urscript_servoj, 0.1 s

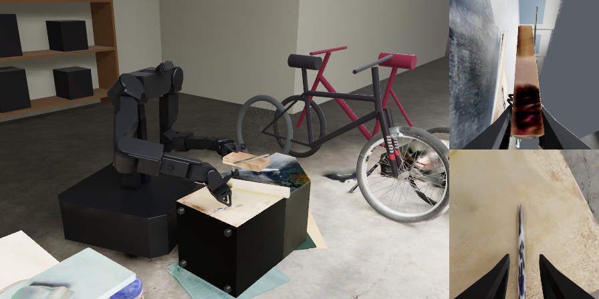R joints -44 49 62 -77 -58 21 45, 492 -279 36, 34 34 -88, 71 -70 0, 34. L joints -4 -3 -5 101 93 7 -36, 414 74 104, 75 -67 0, 1 0 100, 31. Camera 982 -1671 802, -32 88 -34, 94 34 0
servoj([-0.7729, 0.8572, 1.0793, -1.3356, -1.0169, 0.3703, 0.7888]) # right
rq_move(168) # right
servoj([-0.0736, -0.0573, -0.0890, 1.7704, 1.6204, 0.1294, -0.6296]) # left
rq_move(177) # left

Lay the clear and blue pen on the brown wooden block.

servoj([-0.7641, 0.8350, 1.0948, -1.3092, -0.9900, 0.3816, 0.7685]) # right
rq_move(167) # right
rq_move(255) # left
